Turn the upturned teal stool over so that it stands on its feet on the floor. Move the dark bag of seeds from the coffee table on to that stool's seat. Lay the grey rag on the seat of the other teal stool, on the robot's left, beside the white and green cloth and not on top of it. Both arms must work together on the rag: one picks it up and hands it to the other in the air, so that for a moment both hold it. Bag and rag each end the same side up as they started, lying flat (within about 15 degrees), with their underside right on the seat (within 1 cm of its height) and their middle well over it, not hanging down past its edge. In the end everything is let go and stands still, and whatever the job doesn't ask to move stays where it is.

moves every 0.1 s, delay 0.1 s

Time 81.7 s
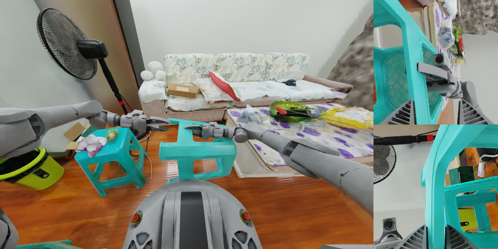C538 R496618386404513526511599492021e591580294 L472600373596524514525403494053e395531297 E500539

R491506509503497487490 L471475501505496501500
R491507509503497487490 L472474502505496501500
R491508507502497487490 L471475501505496501500
R491508507502497487490 L472476500505497501500
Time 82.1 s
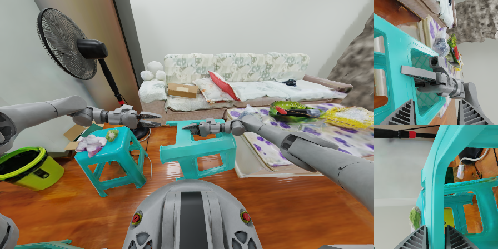C538 R493622389407529523529596495021e589577298 L462590374595523521526404489053e389526289 E500539

R491511505502496485490 L472476499505497501500
R490515505502495482490 L472474500505496500500
R492508504502497488490 L481482500503498500500
R492508504502497489490 L488489499502499501500
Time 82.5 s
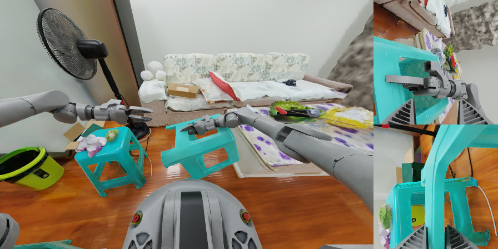C538 R489628390414548520548588498021e586573303 L451582374594523526527405484053e385523283 E500539

R494519503501496484490 L490490500502499501500
R493523505502495480490 L493493499
R492521504503494480490 L497497499
R495523503504493480490 L500498499
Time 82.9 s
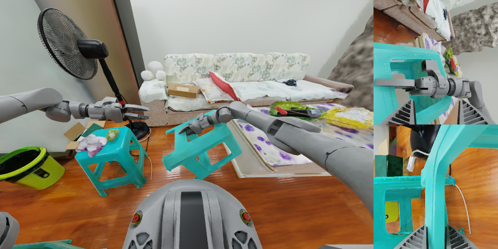C538 R487636391426565516566575502021e579569308 L448579374593523528528406482053e384522281 E500539

R499525503504493480490
R504526503504493480490
R507527503505493480490
R509528502505492480490
